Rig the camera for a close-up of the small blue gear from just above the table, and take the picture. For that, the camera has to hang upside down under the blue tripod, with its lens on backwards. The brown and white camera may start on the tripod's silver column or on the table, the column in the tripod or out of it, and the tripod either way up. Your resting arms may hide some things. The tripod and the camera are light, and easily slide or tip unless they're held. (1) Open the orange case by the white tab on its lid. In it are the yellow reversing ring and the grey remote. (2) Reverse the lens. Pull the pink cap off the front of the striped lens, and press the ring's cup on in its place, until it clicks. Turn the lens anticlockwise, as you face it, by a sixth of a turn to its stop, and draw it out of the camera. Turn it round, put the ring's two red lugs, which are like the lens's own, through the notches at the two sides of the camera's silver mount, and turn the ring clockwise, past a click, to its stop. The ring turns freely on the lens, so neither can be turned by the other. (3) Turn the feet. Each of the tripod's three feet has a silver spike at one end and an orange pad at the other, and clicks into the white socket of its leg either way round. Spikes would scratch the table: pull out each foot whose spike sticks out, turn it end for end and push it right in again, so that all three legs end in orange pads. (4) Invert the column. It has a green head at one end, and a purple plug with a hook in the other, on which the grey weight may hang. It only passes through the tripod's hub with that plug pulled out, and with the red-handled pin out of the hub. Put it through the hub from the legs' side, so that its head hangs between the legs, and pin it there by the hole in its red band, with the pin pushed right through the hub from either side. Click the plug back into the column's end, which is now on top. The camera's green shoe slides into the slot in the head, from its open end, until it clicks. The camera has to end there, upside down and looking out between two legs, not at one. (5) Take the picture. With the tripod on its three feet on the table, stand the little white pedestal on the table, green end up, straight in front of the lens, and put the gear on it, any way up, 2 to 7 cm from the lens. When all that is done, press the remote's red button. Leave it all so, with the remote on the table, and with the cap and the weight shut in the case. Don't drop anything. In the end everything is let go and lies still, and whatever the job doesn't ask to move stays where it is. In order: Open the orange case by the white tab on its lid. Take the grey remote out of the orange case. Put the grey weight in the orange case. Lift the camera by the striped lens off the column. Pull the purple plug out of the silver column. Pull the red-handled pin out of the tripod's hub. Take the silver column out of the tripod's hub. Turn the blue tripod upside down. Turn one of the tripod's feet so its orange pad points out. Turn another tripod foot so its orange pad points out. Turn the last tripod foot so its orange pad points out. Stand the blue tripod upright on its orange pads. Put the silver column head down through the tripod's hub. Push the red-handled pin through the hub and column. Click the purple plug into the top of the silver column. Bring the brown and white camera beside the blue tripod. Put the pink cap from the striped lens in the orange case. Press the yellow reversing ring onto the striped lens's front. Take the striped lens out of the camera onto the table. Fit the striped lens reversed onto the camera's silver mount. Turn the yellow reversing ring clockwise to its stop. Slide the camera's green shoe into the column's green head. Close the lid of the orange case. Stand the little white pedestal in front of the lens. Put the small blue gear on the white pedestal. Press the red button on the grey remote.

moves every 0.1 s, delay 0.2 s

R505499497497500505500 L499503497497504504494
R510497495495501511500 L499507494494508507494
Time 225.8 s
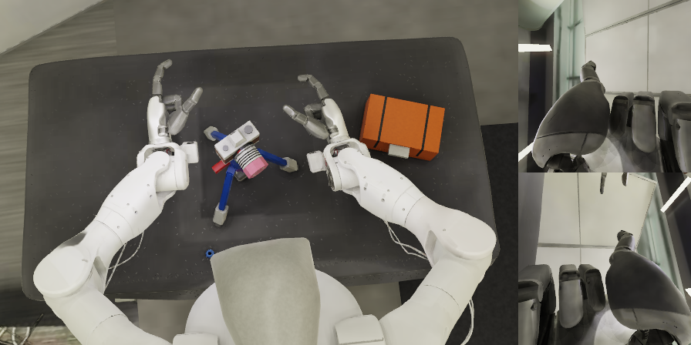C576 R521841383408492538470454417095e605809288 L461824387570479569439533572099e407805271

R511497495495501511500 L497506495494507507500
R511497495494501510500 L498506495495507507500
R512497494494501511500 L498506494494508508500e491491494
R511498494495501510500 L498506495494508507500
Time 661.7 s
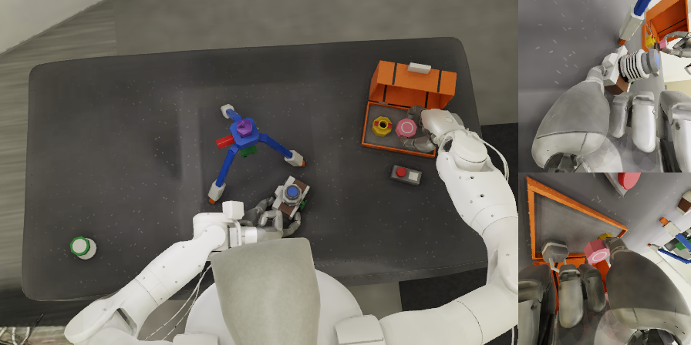C576 R596871373463592510466496406044e625793271 L516877325548531582586498450059e418834247

R500507500
R499506500
R499505500
R500505500
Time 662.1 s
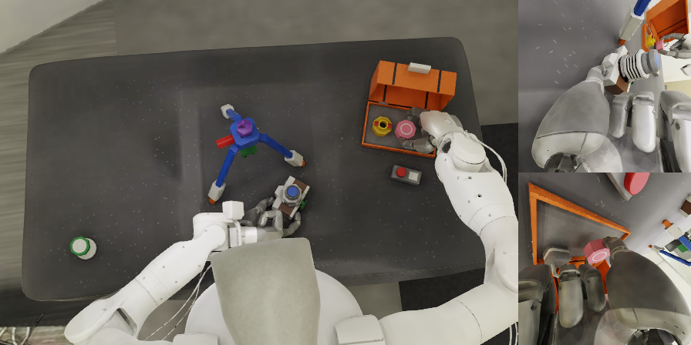C576 R596874372463592510466496406044e624795272 L516877325548531582586498450059e418834247

R500505500
R499503500
R499503500
R500503500
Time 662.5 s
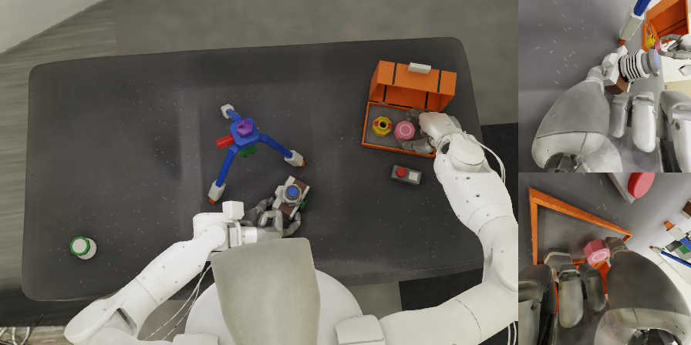C576 R596876372463592510466496406044e624795273 L516877325548531582586498450059e418834247

R500504500
R500504500
R500504500
R500504500
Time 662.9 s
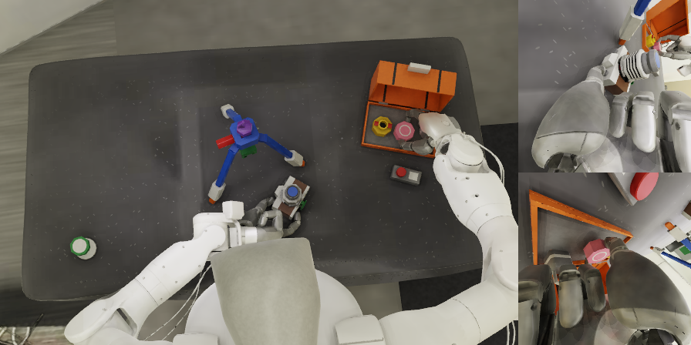C576 R596877372463592510466496406044e624796273 L516877325548531582586498450059e418834247

R499504500
R499504500
R500504500
R500504500
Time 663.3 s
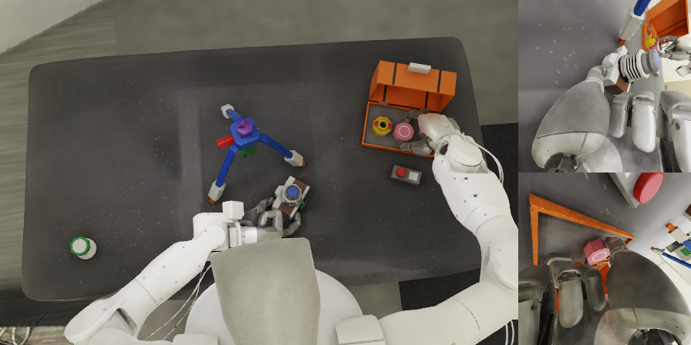C576 R596878372463592510466496406044e623797273 L516877325548531582586498450059e418834247

R500502500
hold
hold
hold
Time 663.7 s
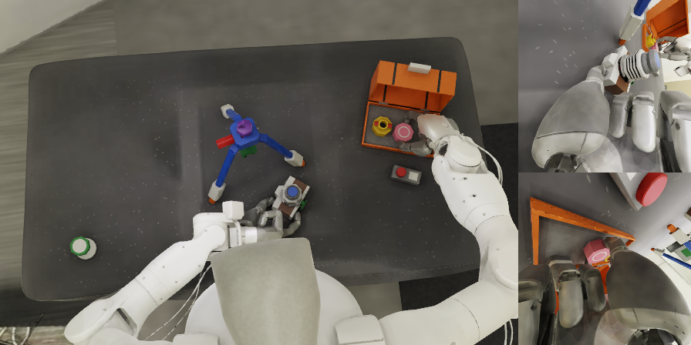C576 R596879372463592510466496406044e623797274 L516877325548531582586498450059e418834247

hold
R500501500501500500523
R500500500501500500523
R500500500500500500515
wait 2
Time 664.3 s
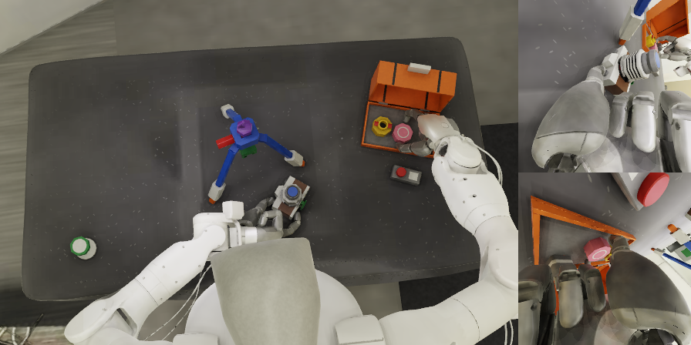C576 R596879373463592511466497406062e623797273 L516877325548531582586498450059e418834247

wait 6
R502495499
R504489498
R506486499
R505490500
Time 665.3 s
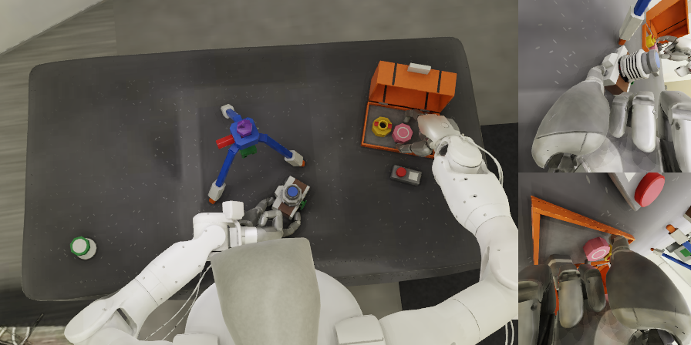C576 R597877372463592510467497406062e624796273 L516877325548531582586498450059e418834247

R505490500
R506487500
R507485500
R505490500
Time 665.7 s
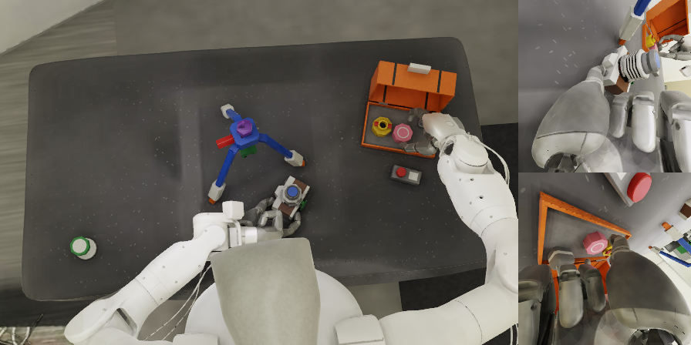C576 R599873371463592510467497406062e625794271 L516877325548531582586498450059e418834247

R497495502499499495500
R489497504498497490500
R486497505498496489500
R491498503499498494500
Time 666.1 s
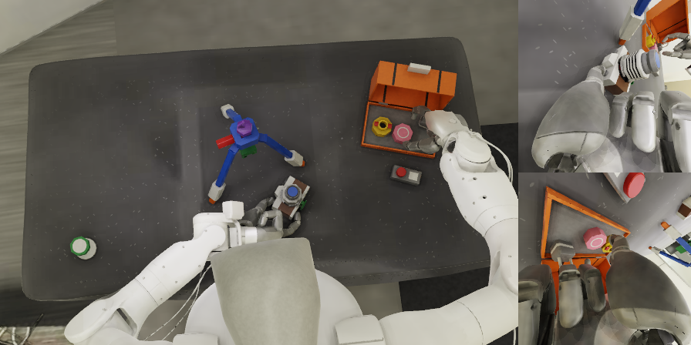C576 R597870372470595507468497405062e626792271 L516877325548531582586498450059e418834247

R491498503499498494500
R490499504498498491500
R488498505499497491500
R490498504499497493500
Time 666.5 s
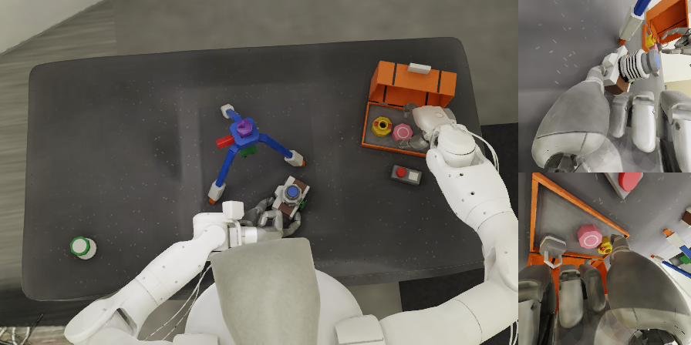C576 R593870373481598504472498404062e624792274 L516877325548531582586498450059e418834247

R491498504499498494505
R492499503499498494505
R493499503499498494500
R493498503499498494500
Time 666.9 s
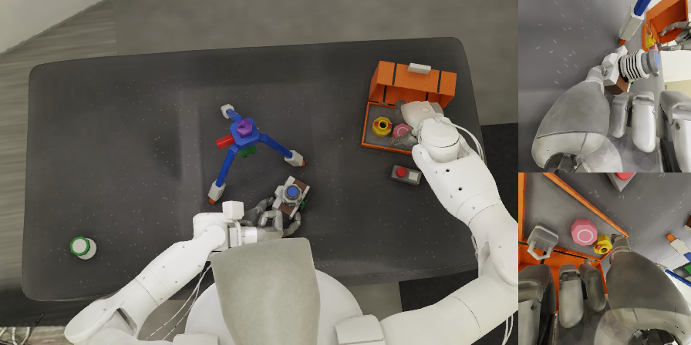C576 R589870374491600501475499403066e622793277 L516877325548531582586498450059e418834247

R493498503500498495500
R494499503500499496500
R496499502499499497500
R496499502500499497500
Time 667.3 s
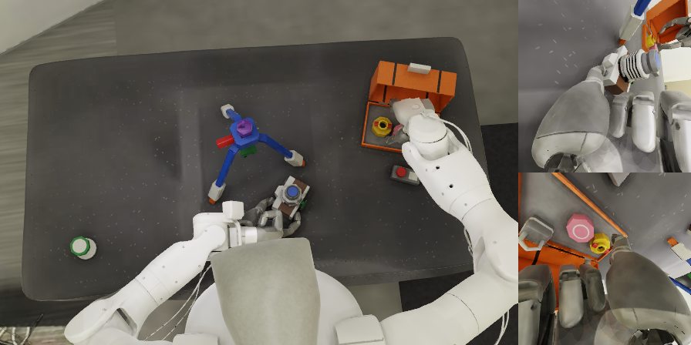C576 R587869375499600499478499403066e620793280 L516877325548531582586498450059e418834247

R497499502500499497500
R496499501500499497500
R497499502500499497500
R496499502499499497500
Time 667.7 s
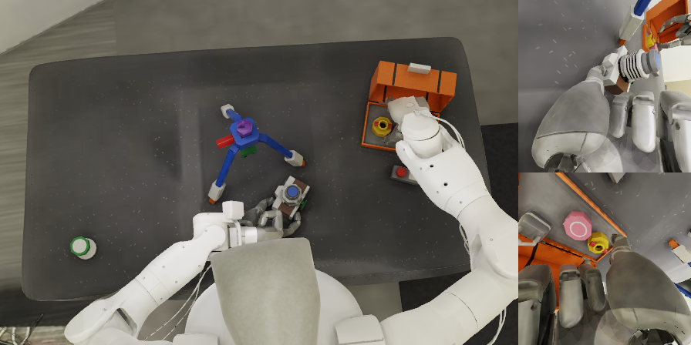C576 R585869375503600499479499402066e619793281 L516877325548531582586498450059e418834247

R497499502
R497499502500499498500
R497499502500499497500
R496499502500499497500
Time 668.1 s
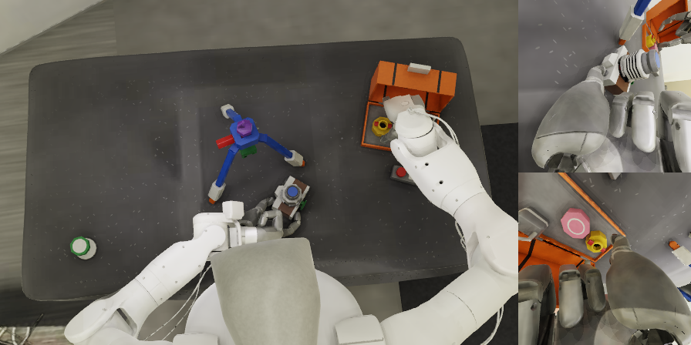C576 R584869376507600497481499402066e618793283 L516877325548531582586498450059e418834247

R497499502500499497500
R497499502500500497500
R497499502500500497500
R498499502
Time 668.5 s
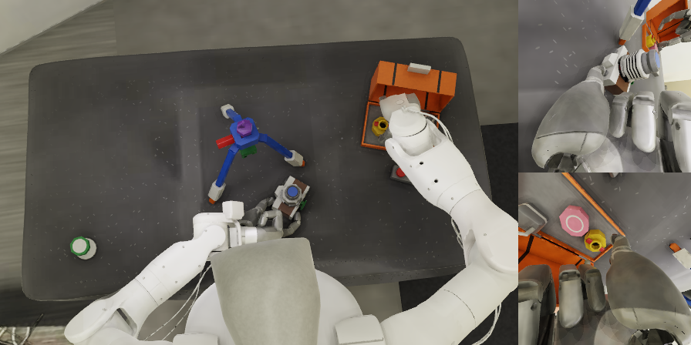C576 R582869376512599497482499402066e617793284 L516877325548531582586498450059e418834247

R499499501
hold
hold
hold
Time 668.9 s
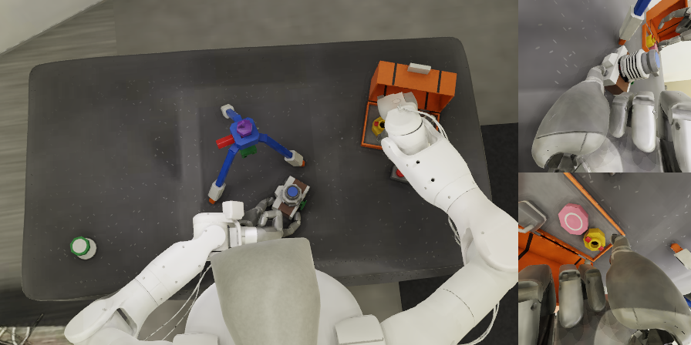C576 R581869377513599497482499402066e616793285 L516877325548531582586498450059e418834247

hold
R501504501
R502507501
R501509500
R501508500
R501507500500501500500
R501506500
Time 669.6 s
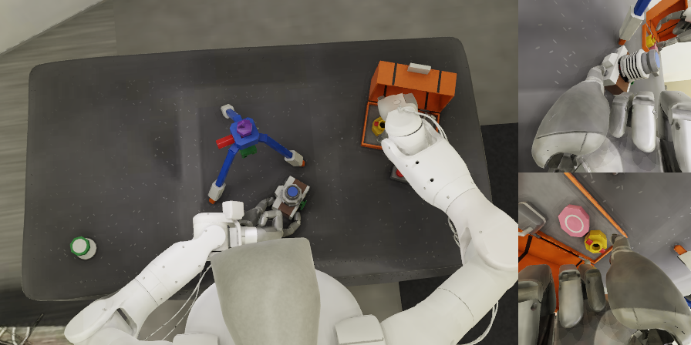C576 R582872377513599497482499402066e615794285 L516877325548531582586498450059e418834247

R501506500
R501505500
R500505500
R500504500500501500500
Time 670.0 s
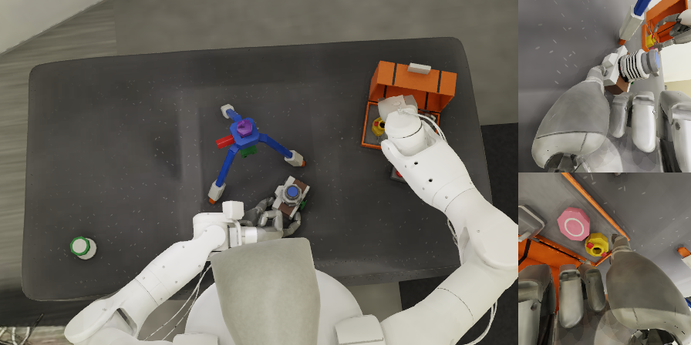C576 R583874377513599497481499402066e615795285 L516877325548531582586498450059e418834247

R500503500
R500502500
R500503500
R501504500
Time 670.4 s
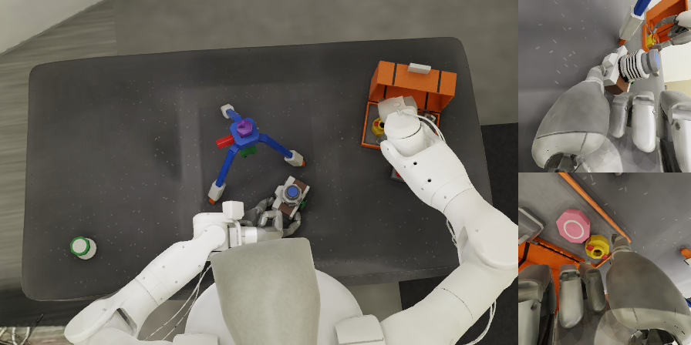C576 R583875377513599497480499402066e614796286 L516877325548531582586498450059e418834247

R501504500
R500504500
R500504500
R500504500
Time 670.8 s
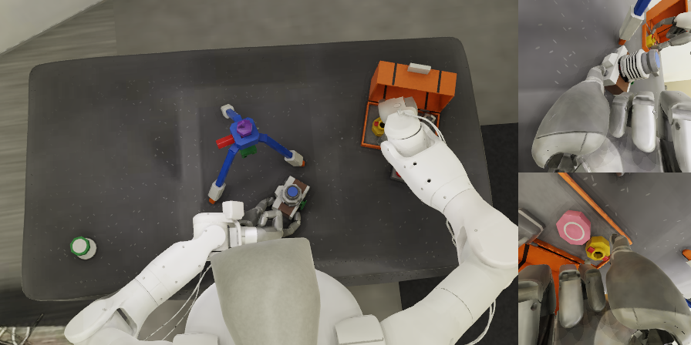C576 R583877377513599497480499402066e614796286 L516877325548531582586498450059e418834247

R500504500
R500504500
R500503500
R500501500500500500465
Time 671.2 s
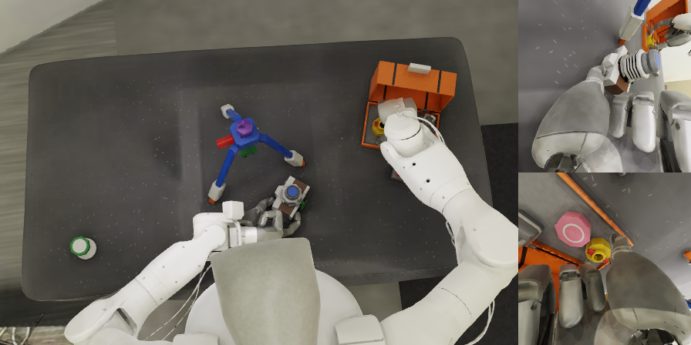C576 R584878377513599497480499402066e614797286 L516877325548531582586498450059e418834247

R500500500500500500465
R500500500500500500486
R499500500500500500490
R499500500500500500490
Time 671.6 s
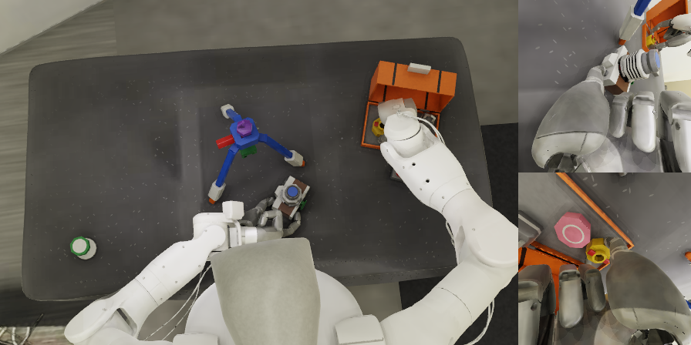C576 R584878377513599497480499402045e614797286 L516877325548531582586498450059e418834247

R500500500500500500490
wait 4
R499494499
R499488499
R500485500500499500490
R500486500
R499488500
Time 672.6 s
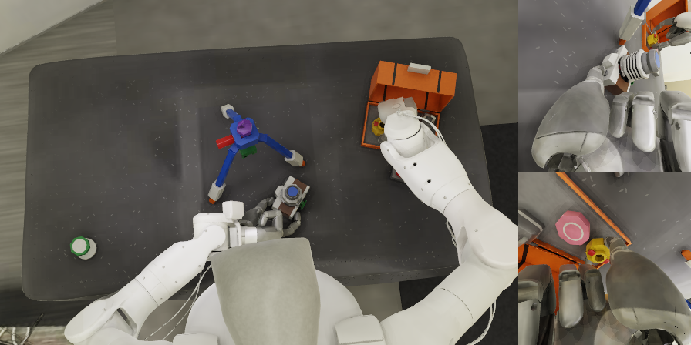C576 R583875376513599496481499402045e615795285 L516877325548531582586498450059e418834247

R496490497500497500490
R493490495500494500490
R493490494500493500490
R493490494500493500490
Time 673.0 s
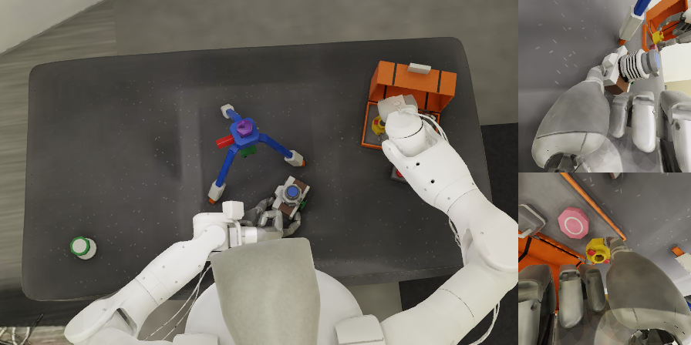C576 R581870375513599497485499401045e616793284 L516877325548531582586498450059e418834247

R495492496500495500490
R494492495500494500490
R492491494500493500490
R491491494500493500490
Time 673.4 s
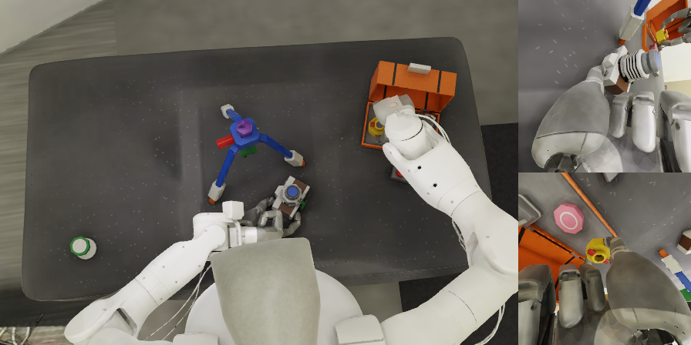C576 R578866373513599498495499400045e618791283 L516877325548531582586498450059e418834247

R491492494500493500490
R492492494500493500490
R492492494500493500490
R492492493500492500490
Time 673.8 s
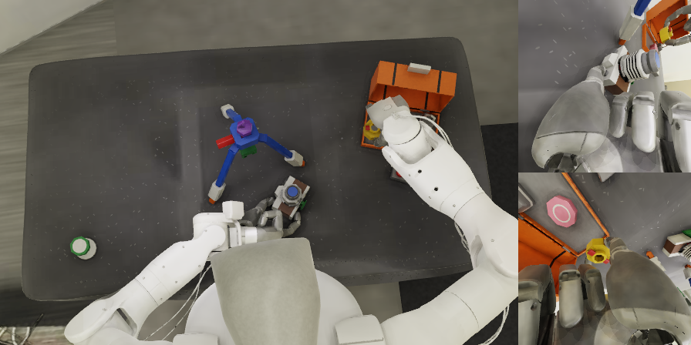C576 R574863370513599499505499400045e620789281 L516877325548531582586498450059e418834247

R492492493500492500490
R492492493500492500490
R492493494500494500490
R492494494500493500490
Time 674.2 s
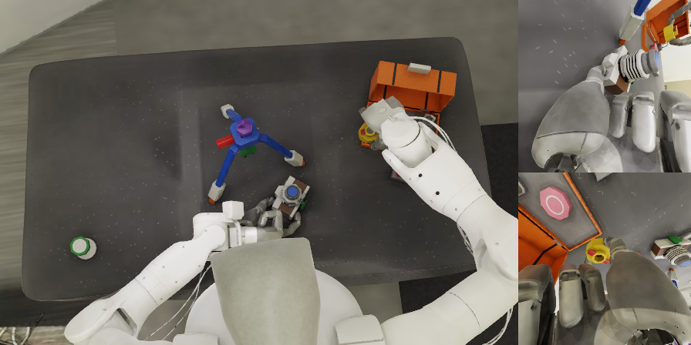C576 R571860367513599501517499402045e621788280 L516877325548531582586498450059e418834247

R491494493500492500490
R490494493501492500490
R490494493501491500490
R493496495500494500490
